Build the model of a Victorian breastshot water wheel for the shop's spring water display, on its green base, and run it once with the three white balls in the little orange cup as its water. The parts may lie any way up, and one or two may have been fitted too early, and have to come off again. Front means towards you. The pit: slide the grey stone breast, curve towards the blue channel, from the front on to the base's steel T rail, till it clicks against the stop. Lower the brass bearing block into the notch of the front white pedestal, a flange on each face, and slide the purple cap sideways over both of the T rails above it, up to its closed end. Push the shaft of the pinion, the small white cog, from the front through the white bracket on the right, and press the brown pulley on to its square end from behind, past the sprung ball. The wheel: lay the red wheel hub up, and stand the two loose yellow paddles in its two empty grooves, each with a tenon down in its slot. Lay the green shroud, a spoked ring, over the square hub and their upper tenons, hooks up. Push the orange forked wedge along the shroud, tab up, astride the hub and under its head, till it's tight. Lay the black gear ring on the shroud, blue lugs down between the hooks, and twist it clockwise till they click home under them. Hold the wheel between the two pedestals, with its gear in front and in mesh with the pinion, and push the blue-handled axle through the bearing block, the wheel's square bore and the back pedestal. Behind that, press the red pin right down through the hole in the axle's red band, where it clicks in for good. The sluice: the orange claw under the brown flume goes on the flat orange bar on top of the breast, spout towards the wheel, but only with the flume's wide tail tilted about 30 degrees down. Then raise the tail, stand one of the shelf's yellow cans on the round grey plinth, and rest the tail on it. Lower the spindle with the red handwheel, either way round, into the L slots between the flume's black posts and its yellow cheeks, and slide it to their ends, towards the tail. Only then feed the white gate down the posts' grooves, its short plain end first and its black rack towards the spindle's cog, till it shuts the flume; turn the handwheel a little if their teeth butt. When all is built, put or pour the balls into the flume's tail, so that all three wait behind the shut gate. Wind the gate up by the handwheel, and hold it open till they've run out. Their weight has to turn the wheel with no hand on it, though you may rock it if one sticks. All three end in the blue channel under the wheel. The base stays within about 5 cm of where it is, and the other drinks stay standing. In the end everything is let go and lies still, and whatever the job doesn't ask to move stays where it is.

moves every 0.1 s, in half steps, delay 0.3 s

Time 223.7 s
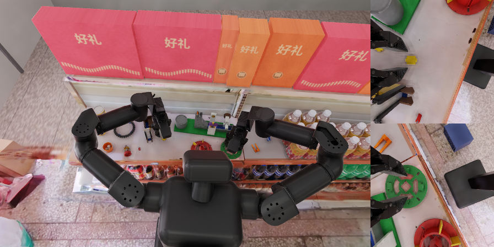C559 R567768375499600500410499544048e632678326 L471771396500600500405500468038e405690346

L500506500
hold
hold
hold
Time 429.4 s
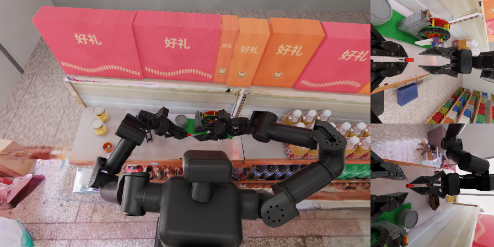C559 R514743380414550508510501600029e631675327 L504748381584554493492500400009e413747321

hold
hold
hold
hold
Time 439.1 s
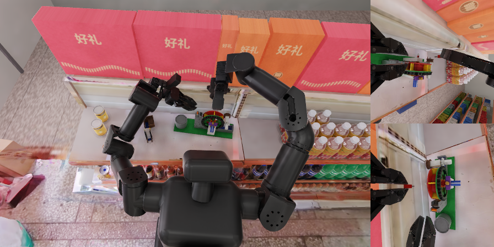C559 R541720421503595531401498514009e592650343 L516732416582557495495500400019e428729353

R505508497
hold
hold
hold
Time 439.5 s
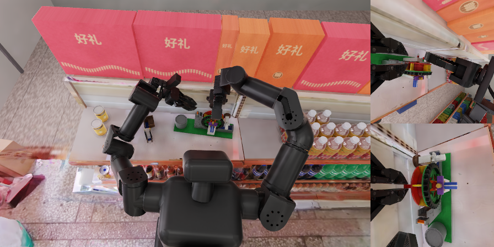C559 R542735419504595530401500514009e593651344 L516732416582557495495500400019e428729353

hold
R502504503502498499492
R502508503
R500510500501500502492
R500508500
R502508499
R501510502503500501492
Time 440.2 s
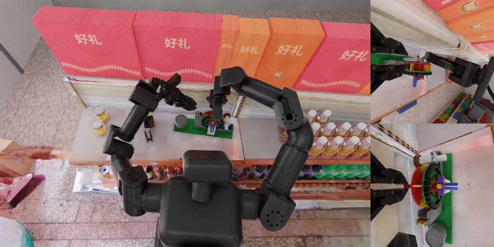C559 R542735420504595531401500514009e593651344 L516732416582557495495500400019e428729353

R501512502
R500508500e510512505
R498508501e510514505
R494510499
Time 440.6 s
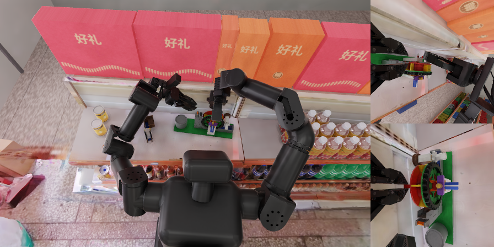C559 R542737420504595532401499514009e594652344 L516732416582557495495500400019e428729353

R496508500503500501492
R498506501
R499504498
hold
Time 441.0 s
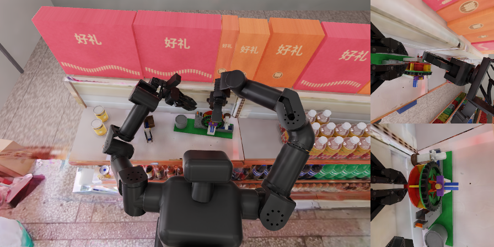C559 R543738420504594533401499514009e595653344 L516732416582557495495500400019e428729353

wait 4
R500498500
R500494500499500498492
R503490501
R501492502
R499496503
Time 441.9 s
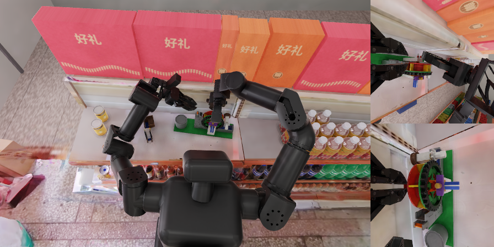C559 R543739420504594534401499514009e596653344 L516732416582557495495500400019e428729353

hold
hold
hold
hold
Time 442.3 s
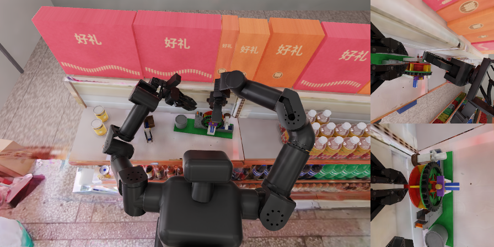C559 R543738420504594533401500514009e595653344 L516732416582557495495500400019e428729353

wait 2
R500502500
R500506500
R500508500499500498492
R500510500
R500508500
R502508499
R503510501
R503512501
R502512499
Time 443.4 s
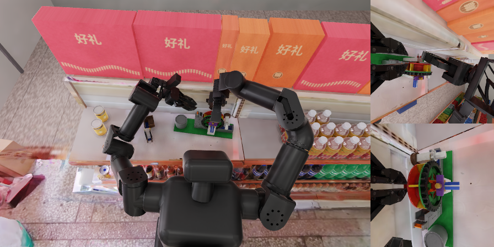C559 R542739420505594533401500514009e595654345 L516732416582557495495500400019e428729353

R502510499e508512505
R502510499e508514505
R500510500
R500510500
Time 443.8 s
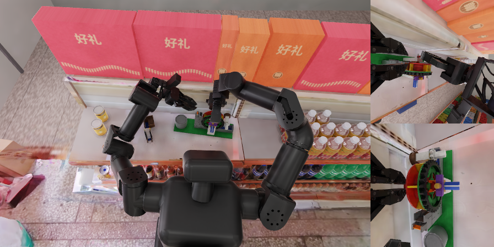C559 R543741421505594533401501514009e595654345 L516732416582557495495500400019e428729353

R500510500
R500508500
R500506500
R501506497
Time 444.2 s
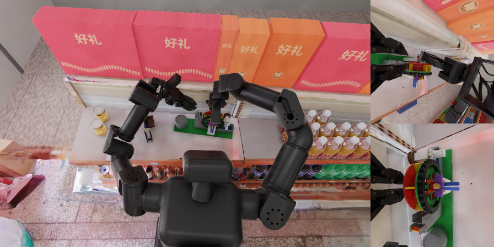C559 R543742421505594533401500514009e595656346 L516732416582557495495500400019e428729353

R501506497
R500500500
hold
hold
hold
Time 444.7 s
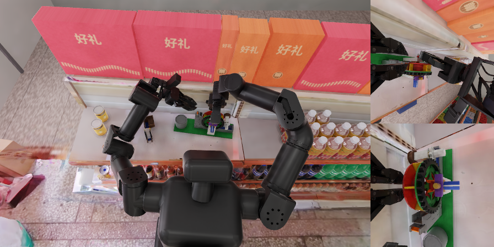C559 R543742421505594533401500515009e596656346 L516732416582557495495500400019e428729353

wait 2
R500498500
R500494500
R500494500
R500490500
R500488500
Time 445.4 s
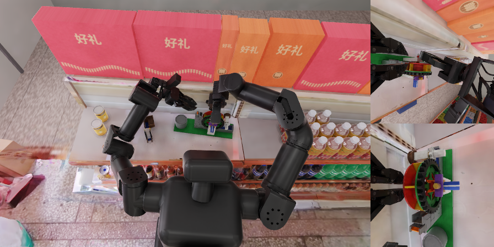C559 R543742421505594533401500514009e595656346 L516732416582557495495500400019e428729353

R498488501
R500500500
R500500500
hold
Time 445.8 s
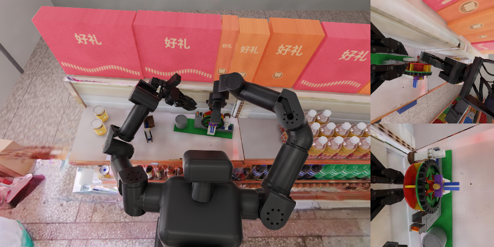C559 R543742420505595532401501514009e595656346 L516732416582557495495500400019e428729353

hold
hold
R500498500500500500514
R500498500500500500510
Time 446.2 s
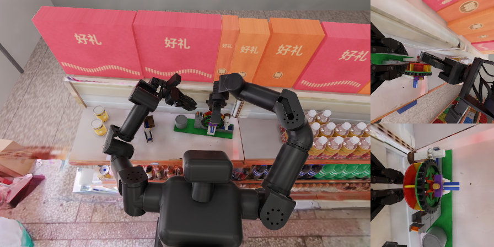C559 R543742420505594532401501514009e596656346 L516732416582557495495500400019e428729353

R500498500500500500507
hold
hold
hold
hold
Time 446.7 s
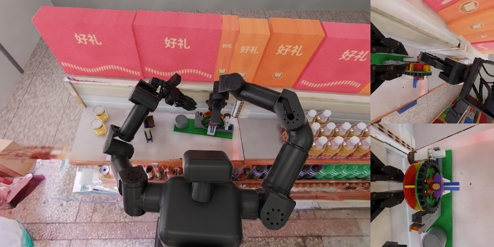C559 R543742420505594533401501514017e596656345 L516732416582557495495500400019e428729353

R499480498
R498460494
R496468498
R498488501
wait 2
L502498499504502502500e498496501
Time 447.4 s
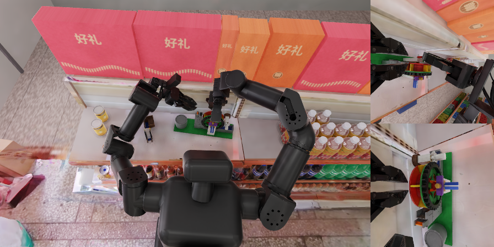C559 R542737419505594533401501514017e596654344 L516732416582557495495500400019e428729353

L508498495511510507500e494484506
L512496490523522514500e488468510
L512496485531530519500e481452514
L507502481534534524500e476442515
L497508481535538525500e474434512
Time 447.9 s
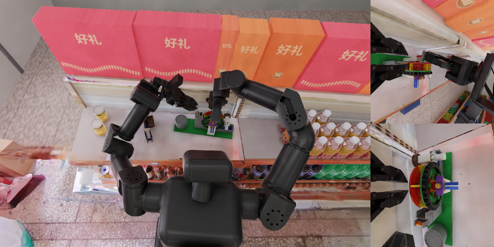C559 R542737419505594533401501514017e596654344 L518732415580560494489506401019e427726354

L486514478533540526500e472432508
L474520481530536526500e471434502
L465520482524532523500e471438499
L461518487517526520500e476448496
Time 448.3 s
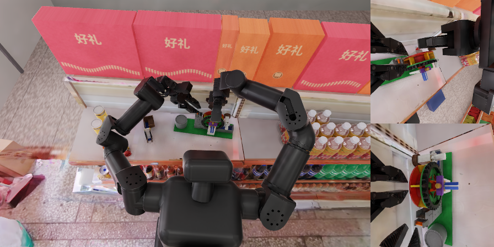C559 R542737419505594533401501514017e596654344 L520733411567574491460525412019e423715356

L464514492514520515500e481460496
L477508493508512509500e487476494
L487502499e493488497
L496498500
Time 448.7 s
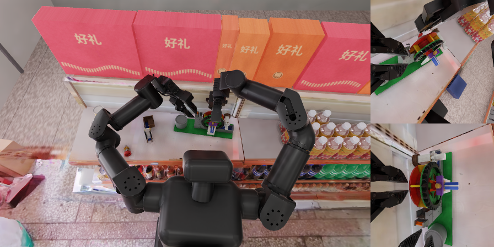C559 R542737419505594533401501514017e596654344 L514738407553584490437531429019e418705356

hold
hold
hold
hold
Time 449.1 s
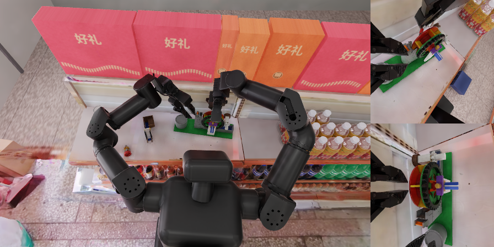C559 R542737419505594533401501514017e596654344 L512738407550586491434531432019e417702356

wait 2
L500504500501502502500e501496502
L499514506504510507500e509488506
L495528515510518512500e517478513
L488538522514524519500e525468517
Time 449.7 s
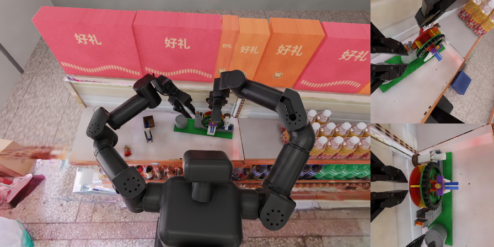C559 R542737419505594533401501514017e596654344 L512738407550586491434531432019e417702356

L476540529518528524500e528460518
L464538532519528526500e530454517
L455530533517526527500e525456513
L454522529513520525500e521464511
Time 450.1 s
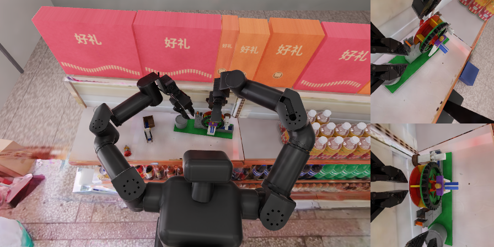C559 R542737419505594533401501514017e596654344 L509745409540591490422528445019e420697358

L471510521510512515500e513476506
L488504510504504507500e506488501
L499500506
hold
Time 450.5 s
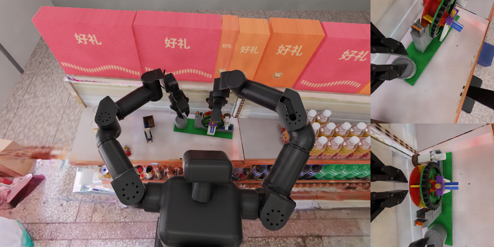C559 R542737419505594533401501514017e596654344 L501751414523597494410519461019e425690361

hold
hold
hold
hold
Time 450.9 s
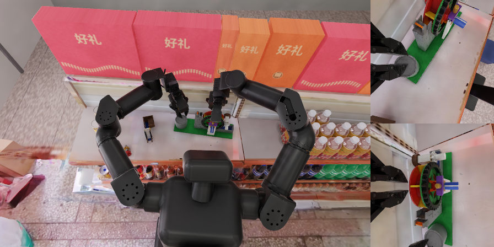C559 R542737419505594533401501514017e596654344 L500751415521598495409518462019e426688361

hold
L497508499504508507500e507492503
L489522498509522522500e528474511
L477528498511532536500e545458514
L478516502510526531500e540462510
L487502506507510515500e517478504
L495498503
hold
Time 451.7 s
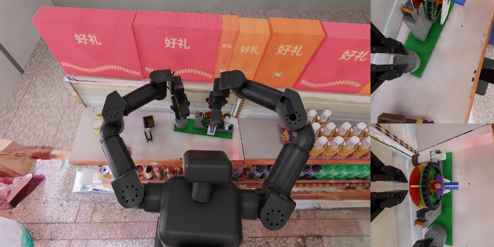C559 R542737419505594533401501514017e596654344 L497755414504600498403504478019e431684363

hold
hold
hold
hold
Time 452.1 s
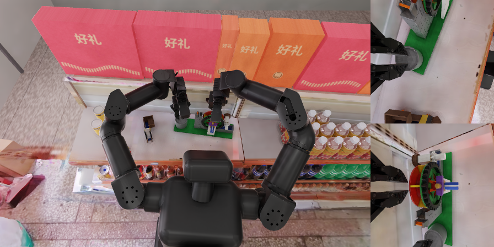C559 R542737419505594533401501514017e596654344 L496755415500600500402500480019e433682363

L499500498500500500540
L499500498500500500540
L498500501500500500540
L498500501500500500536
L498500501500500500525
L500500500500500500514
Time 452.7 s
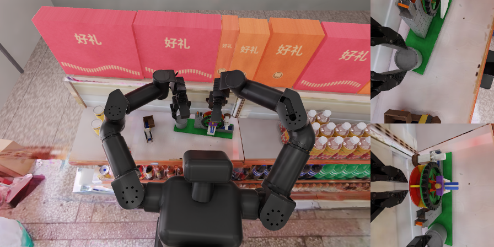C559 R542737419505594533401501514017e596654344 L496755415500600500402500480054e433682363

L500500500500500500505
hold
hold
hold
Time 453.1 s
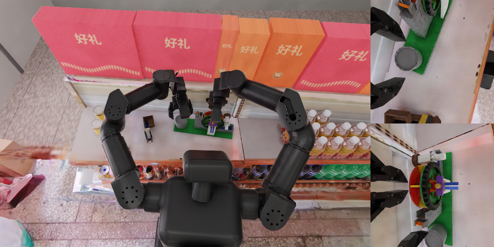C559 R542737419505594533401501514017e596654344 L496755415500600500402500480084e433682363

L501512502
L501522502
L502526499
L503524498
L503522498
L503520498
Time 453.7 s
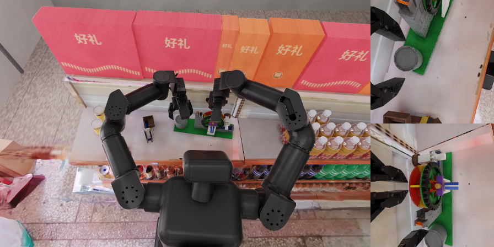C559 R542737419505594533401501514017e596654344 L496758415501600501402501480084e433683364

L503518498
L502516499
L502516499
L502514499
